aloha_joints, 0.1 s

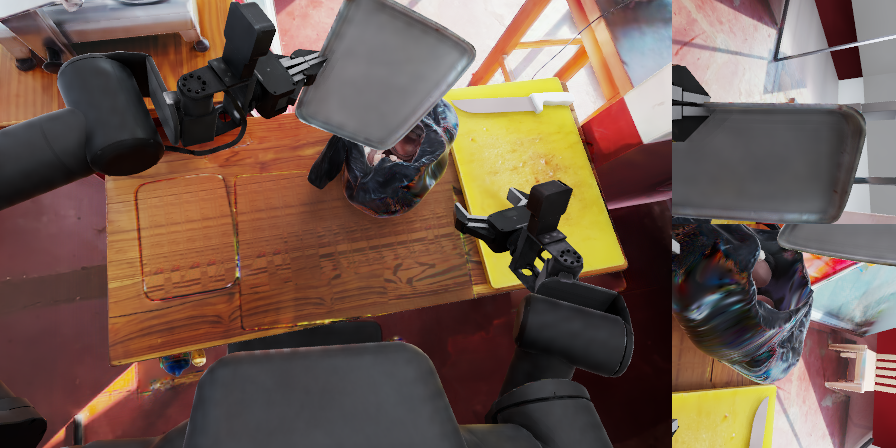R joints 21 -12 -27 -152 0 71 41, 364 -322 225, 79 23 -56, 28 -96 0, 107. L joints -83 51 -86 -115 80 19 12, 527 -6 373, 60 -73 -32, -79 -61 -8, 3. Camera 150 8 859, 24 -9 -97, -2 -100 9
[-1.449, 0.898, -1.493, -2.014, 1.405, 0.324, 0.215, 0.03, 0.372, -0.209, -0.470, -2.659, -0.004, 1.234, 0.720, 1.00]

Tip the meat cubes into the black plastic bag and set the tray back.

[-1.461, 0.948, -1.474, -2.037, 1.576, 0.403, 0.255, 0.00, 0.372, -0.209, -0.470, -2.659, -0.004, 1.234, 0.720, 1.00]
